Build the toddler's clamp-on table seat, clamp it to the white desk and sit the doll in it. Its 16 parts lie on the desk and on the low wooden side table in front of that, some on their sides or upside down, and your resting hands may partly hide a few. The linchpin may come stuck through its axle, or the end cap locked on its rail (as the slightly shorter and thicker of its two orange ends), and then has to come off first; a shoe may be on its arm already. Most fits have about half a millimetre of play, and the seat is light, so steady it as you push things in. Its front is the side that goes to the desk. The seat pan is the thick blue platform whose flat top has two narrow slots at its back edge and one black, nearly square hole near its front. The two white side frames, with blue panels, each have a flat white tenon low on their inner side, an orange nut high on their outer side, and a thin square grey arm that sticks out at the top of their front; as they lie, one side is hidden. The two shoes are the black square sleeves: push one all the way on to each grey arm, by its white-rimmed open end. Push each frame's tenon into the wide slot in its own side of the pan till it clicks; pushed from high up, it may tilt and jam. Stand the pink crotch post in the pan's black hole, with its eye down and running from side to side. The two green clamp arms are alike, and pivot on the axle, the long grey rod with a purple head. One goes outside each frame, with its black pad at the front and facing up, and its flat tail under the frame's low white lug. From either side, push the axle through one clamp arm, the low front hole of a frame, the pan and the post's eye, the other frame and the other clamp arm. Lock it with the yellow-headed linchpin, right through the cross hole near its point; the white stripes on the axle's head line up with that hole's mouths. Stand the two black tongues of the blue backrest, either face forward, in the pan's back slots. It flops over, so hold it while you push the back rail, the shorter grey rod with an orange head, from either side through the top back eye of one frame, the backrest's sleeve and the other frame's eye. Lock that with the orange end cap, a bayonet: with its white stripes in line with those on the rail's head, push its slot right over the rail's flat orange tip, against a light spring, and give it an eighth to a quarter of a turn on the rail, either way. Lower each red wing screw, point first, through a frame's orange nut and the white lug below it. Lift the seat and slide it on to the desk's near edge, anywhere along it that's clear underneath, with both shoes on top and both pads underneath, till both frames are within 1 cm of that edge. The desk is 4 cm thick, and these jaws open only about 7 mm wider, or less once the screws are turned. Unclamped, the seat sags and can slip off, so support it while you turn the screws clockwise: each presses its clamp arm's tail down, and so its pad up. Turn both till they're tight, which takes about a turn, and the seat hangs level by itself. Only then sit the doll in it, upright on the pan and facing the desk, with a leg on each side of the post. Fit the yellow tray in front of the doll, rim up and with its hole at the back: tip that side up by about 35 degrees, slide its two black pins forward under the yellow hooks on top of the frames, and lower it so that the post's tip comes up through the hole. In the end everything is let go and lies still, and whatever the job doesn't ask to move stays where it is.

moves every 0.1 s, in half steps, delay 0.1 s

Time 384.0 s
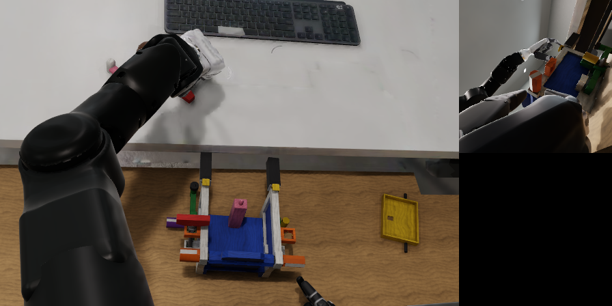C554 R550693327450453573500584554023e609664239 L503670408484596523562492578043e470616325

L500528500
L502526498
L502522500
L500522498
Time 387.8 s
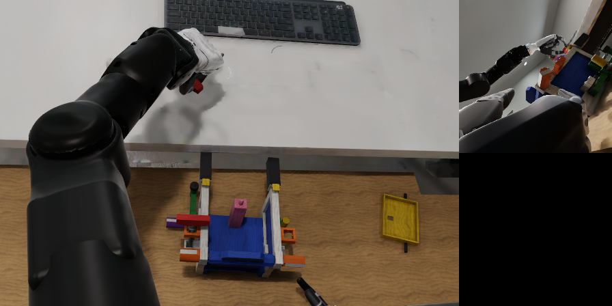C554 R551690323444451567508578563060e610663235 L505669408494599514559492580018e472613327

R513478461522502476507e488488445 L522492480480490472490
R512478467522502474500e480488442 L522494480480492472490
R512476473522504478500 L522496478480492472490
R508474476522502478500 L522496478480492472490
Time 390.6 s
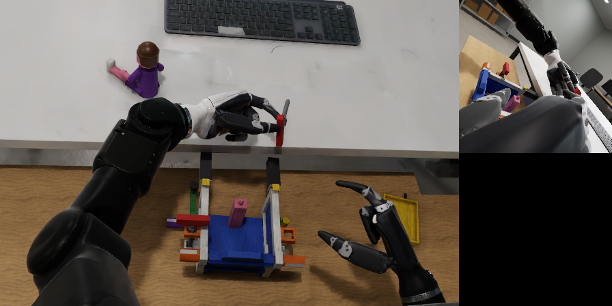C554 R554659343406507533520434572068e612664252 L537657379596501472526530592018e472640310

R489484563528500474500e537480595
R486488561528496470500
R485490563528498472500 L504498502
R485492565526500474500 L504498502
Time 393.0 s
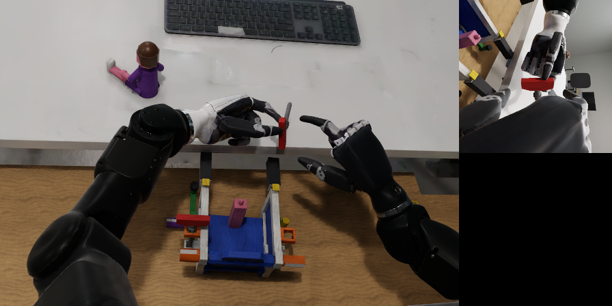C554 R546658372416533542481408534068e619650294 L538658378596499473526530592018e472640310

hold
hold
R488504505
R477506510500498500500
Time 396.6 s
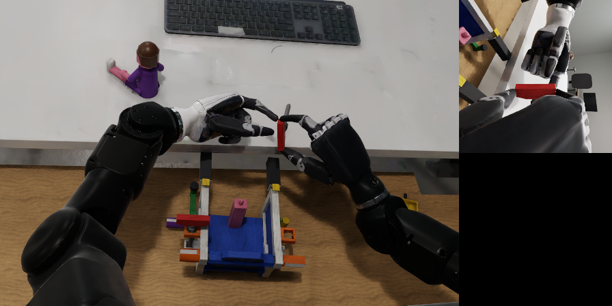C554 R539661377416534542480408535050e613647302 L533658379596499473526530592034e470639310

L479498507
L481498507
L484498505
L484498505
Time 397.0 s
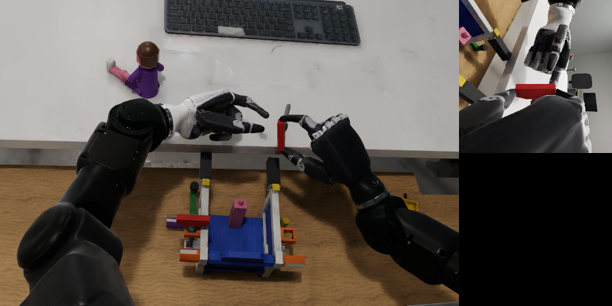C554 R539661377416534542480408535050e613647302 L530658380596499473526530592034e469638311

L484498505
L490498503
L494496502
hold
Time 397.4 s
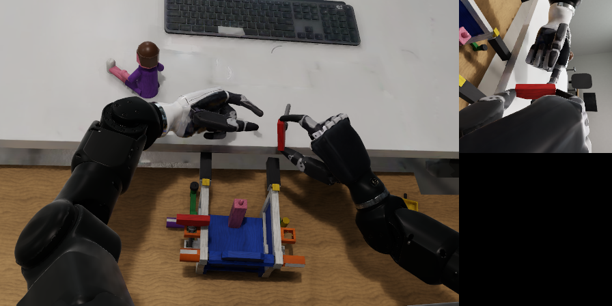C554 R539661377416534542480408535050e613647302 L528658381596499473526530592034e469637312

hold
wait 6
R503490486484496501490
R506478474470490500490
R514472469466488500490
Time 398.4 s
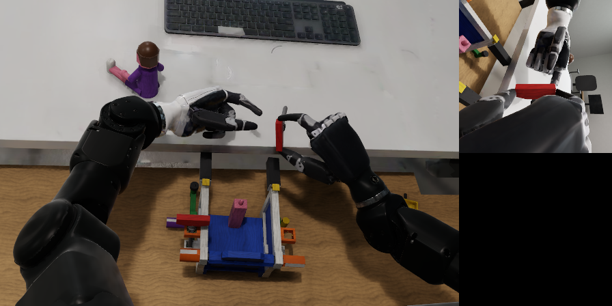C554 R538660375414536537480411541050e615646301 L527658381596499473526530592034e469637312

R522476474466490500490
R518478471468488500490
R514480471468488500490
R514486471466488498490
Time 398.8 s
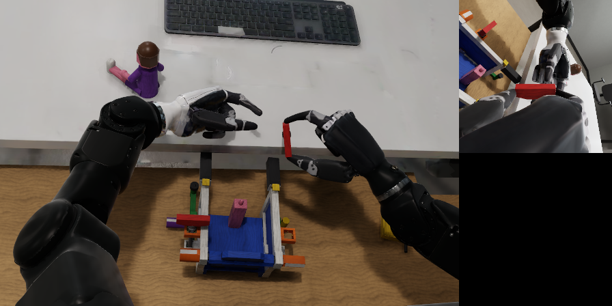C554 R540655369411542519477424561050e625643300 L527658381596499473526530592035e469637312

R514490471466488498490
R514492473468488498490
R514494475468488498490
R514496475468488500490
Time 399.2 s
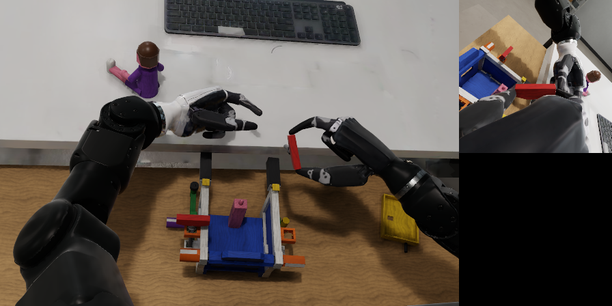C554 R542654363410543499471442576050e631639299 L527658381596499473526530592035e469637312

R514500475468488500490
R512506475466488498490
R512510475466488498490
R512512473466488498490
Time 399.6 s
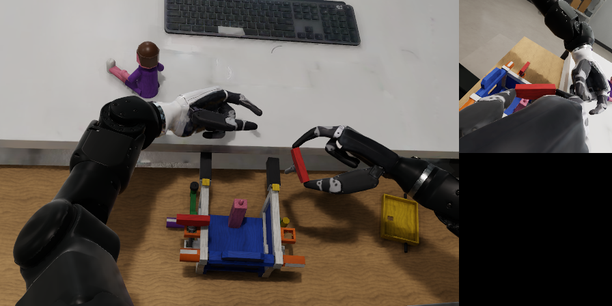C554 R543654357410539481465462585050e635635300 L527658381596499473526530592035e469637312

R512518473466488498490
R512520475468488498490
R510522479472488498490
R509520485478492498490
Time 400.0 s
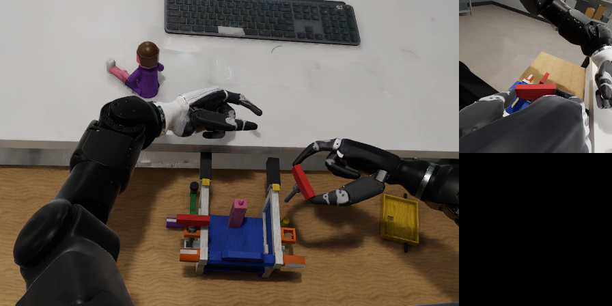C554 R544656351412532464457482588050e636633301 L527658381596499473526530592035e469637312

R507516488484494499490
R505516488486494499490
R505516488486494497490
R503514488486494499490
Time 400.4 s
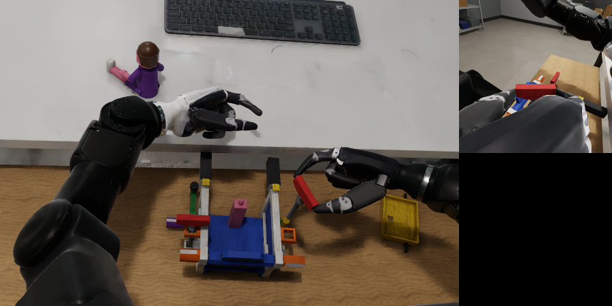C554 R546659349414527457454493588050e636633301 L527658381596499473526530592035e469637312

R503512488486494499490
R503512490490496499490
R500508494
R500506496
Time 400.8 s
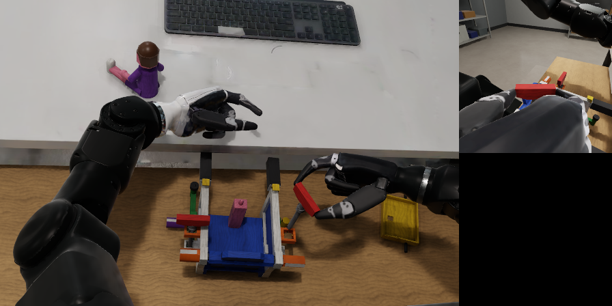C554 R546661347415524453451499587050e636633302 L527658381596499473526530592035e469637312

R500504494
R500504496
R500504496
R500504494
R500502496
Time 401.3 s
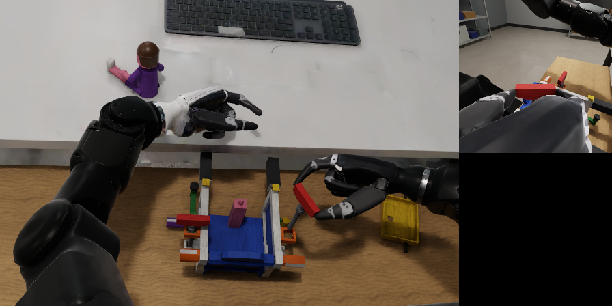C554 R546661347415524453451499587050e636633302 L527658381596499473526530592035e469637312

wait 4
R502506498498500496490
R502512498496500496490
R502508498
hold
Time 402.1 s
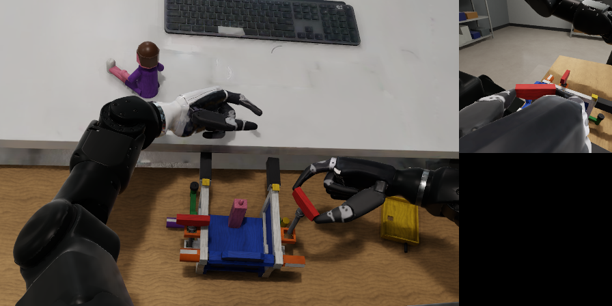C554 R546662346416524452450501587050e636633302 L527658381596499473526530592035e469637312

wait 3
R500502502
R502502502
R502504502
R500506500
R500508500
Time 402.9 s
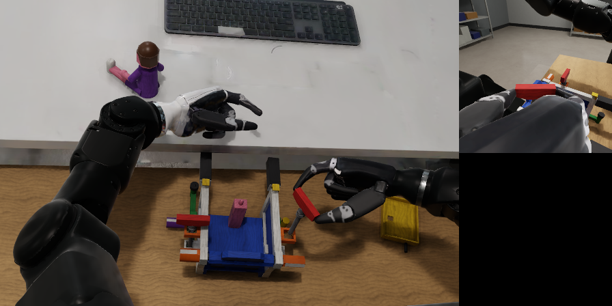C554 R547663346416524452451501587050e636633302 L527658381596499473526530592035e469637312

R498508498
R498508498
R498506498
R500508498
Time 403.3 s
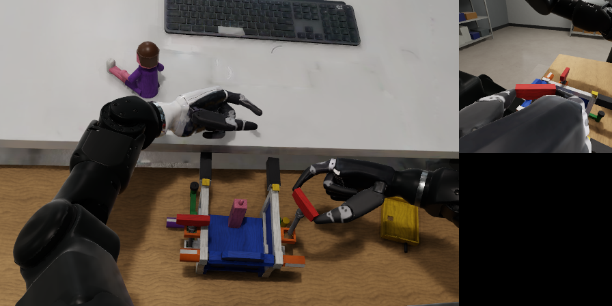C554 R547664347416524452451502587050e635633302 L527658381596499473526530592035e469637312

R500510498
R500512498
R498512498
R498512498
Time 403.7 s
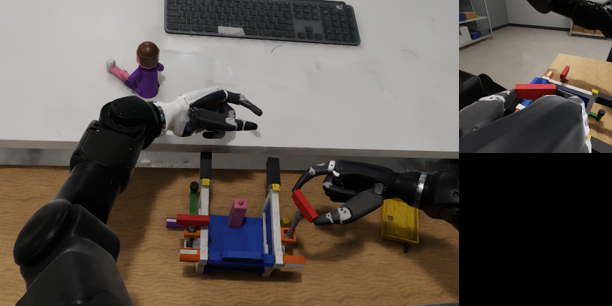C554 R547665347416524452451502587050e635634301 L527658381596499473526530592035e469637312

R498512498
R500510498
R500506498
R500504498
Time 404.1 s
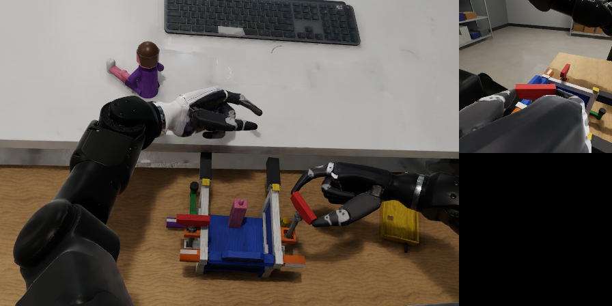C554 R547667347416524452451502587050e634635301 L527658381596499473526530592035e469637312

R498504498
R498504498
hold
hold
